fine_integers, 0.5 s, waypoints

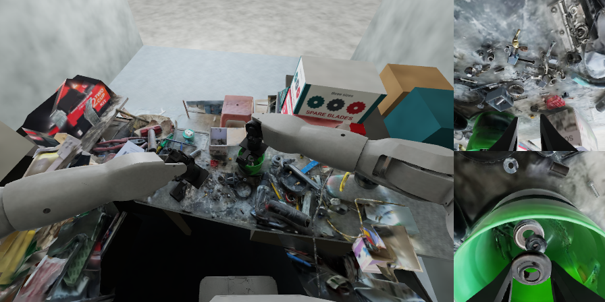R 615 -50 65, -1 -1 -100, 58 81 -1, 33. L 488 161 118, 25 -21 -94, 61 79 -1, 19. Base. Head 0 55. Camera 162 58 767, 57 0 -82, -1 -100 -1
61520,-4982,6454,-9619,-29838,116,3345,48770,16051,11808,9141,26725,-1696,1918,0,0,0,0,9666

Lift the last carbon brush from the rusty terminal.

61480,-4993,4961,-9632,-29835,123,2884,46196,16001,7236,10694,26118,-1769,1844,-7,-1,1,0,9674
